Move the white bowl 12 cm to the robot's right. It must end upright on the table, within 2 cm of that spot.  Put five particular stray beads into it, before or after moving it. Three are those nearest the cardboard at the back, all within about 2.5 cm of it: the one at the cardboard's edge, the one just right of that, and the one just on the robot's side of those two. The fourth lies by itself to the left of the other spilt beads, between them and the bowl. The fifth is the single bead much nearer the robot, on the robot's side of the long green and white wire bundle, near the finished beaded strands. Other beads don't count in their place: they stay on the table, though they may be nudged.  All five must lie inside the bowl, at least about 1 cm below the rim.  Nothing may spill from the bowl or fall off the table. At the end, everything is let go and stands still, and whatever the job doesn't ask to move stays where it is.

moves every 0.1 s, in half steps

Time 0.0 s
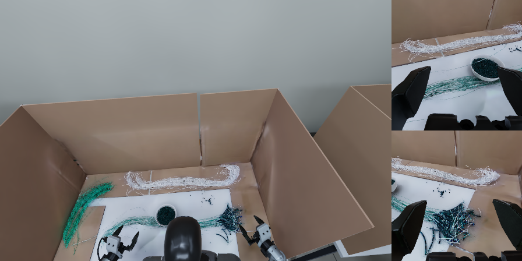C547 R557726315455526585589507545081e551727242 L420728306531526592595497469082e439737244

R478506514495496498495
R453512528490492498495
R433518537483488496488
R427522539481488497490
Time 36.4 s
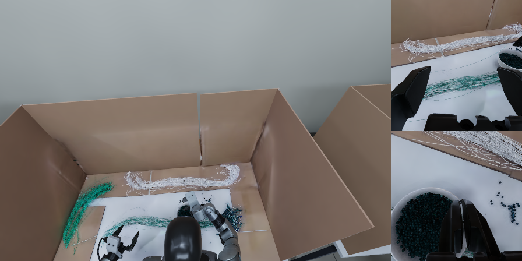C547 R488755344473578557590500544002e535729300 L420728306531526592595497469082e439737244

R467524453501476502498
R474532463500480500498
R481534471502486499498
R489520483502492499498
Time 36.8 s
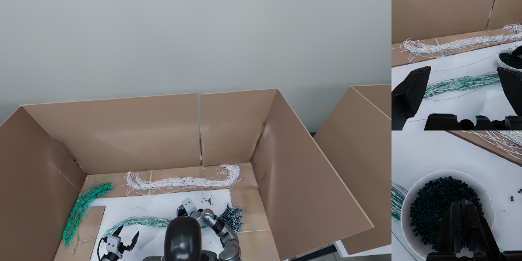C547 R484760338466577554585500553002e535731297 L420728306531526592595497469082e439737244

R494510492
R498504496500498500514
R499502498498500501510
R499504498498500501506
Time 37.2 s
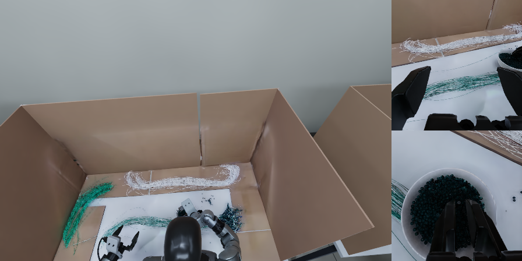C547 R484760337466577554584500554012e536731296 L420728306531526592595497469082e439737244

R498504496
hold
hold
R500490500
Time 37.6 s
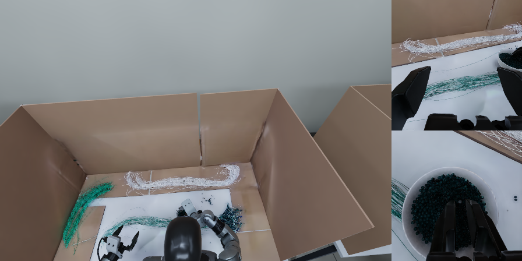C547 R484761337466577553584500554012e536731297 L420728306531526592595497469082e439737244

R500480500
R502466506
R504454509
R503468507
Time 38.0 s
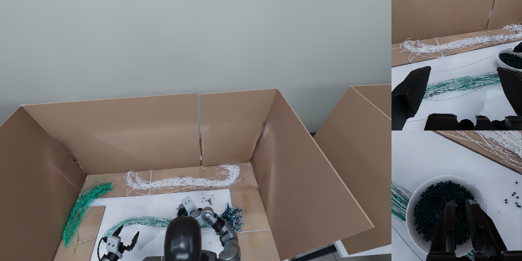C547 R484755339466577554584500554012e535730298 L420728306531526592595497469082e439737244

R502486499
hold
hold
hold
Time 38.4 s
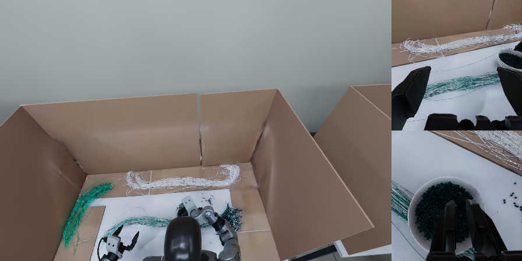C547 R484754339466577553584500554012e535729299 L420728306531526592595497469082e439737244

hold
R518498523500506500500
R537498547500512500500
R550506564499518498500
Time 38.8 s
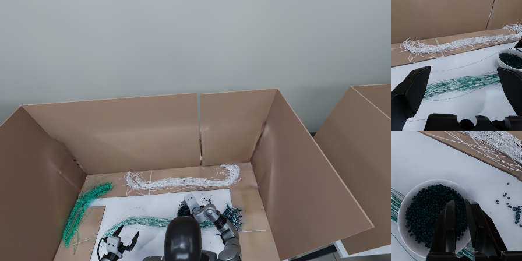C547 R488754343468578554586500551012e537728300 L420728306531526592595497469082e439737244

R554514568500522500500
R554518568500522500500
R537510547502516499500
R533516543502514499500
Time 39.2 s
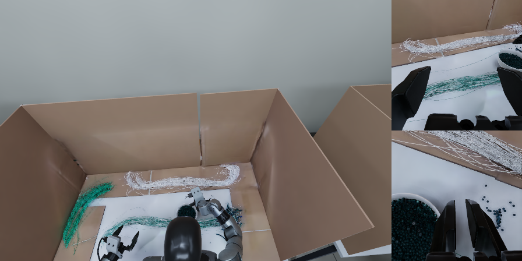C547 R496757352474578556591501542012e540725302 L420728306531526592595497469082e439737244

R533524543500514500500
R537528547502516499500
R530526540501512497500
R524516531503508497500
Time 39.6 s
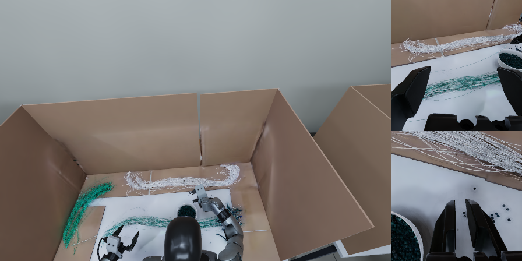C547 R501762358478579557594501535012e540724303 L420728306531526592595497469082e439737244

R520512526503508497500
R517512521502506499500
R515512520502506499500
R511508517
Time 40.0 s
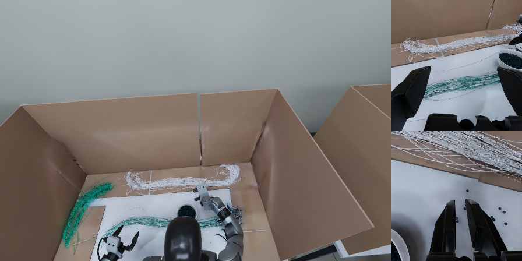C547 R503765361480579558595501531012e540723303 L420728306531526592595497469082e439737244

R511506517504504498500
R511504515504504498500
R511504517503504497500
R511504515
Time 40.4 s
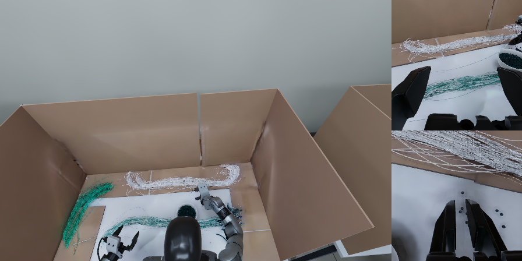C547 R505766362482579558596501529012e540723303 L420728306531526592595497469082e439737244

R507502512
R504500509
R504496509
R503496507
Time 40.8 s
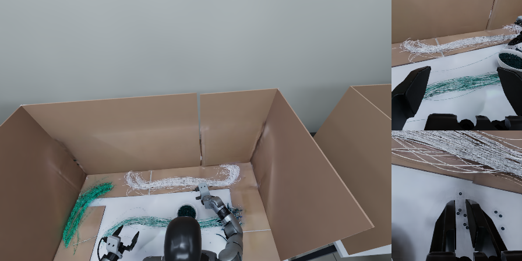C547 R505767363482580558596501529012e540723304 L420728306531526592595497469082e439737244

R502494506
R502494506
R502496506
R502496504
